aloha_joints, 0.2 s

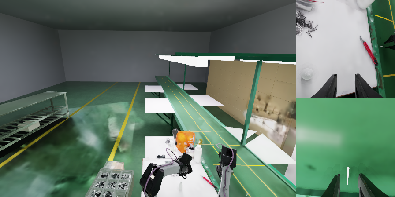R joints -37 124 84 -49 0 53, 322 -466 -1, 2 -1 -100, -100 -2 -2, 20. L joints -57 84 63 -23 -11 -49, 257 -96 196, 55 -47 -69, -20 -87 44, 21. Camera -575 336 1035, 95 -15 -28, -16 -99 0
[-0.987, 1.468, 1.095, -0.403, -0.196, -0.849, 0.24, -0.639, 2.169, 1.469, -0.852, -0.001, 0.918, 0.22]

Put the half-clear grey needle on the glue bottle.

[-0.987, 1.468, 1.095, -0.403, -0.196, -0.849, 0.22, -0.634, 2.202, 1.486, -0.858, -0.005, 0.914, 0.22]
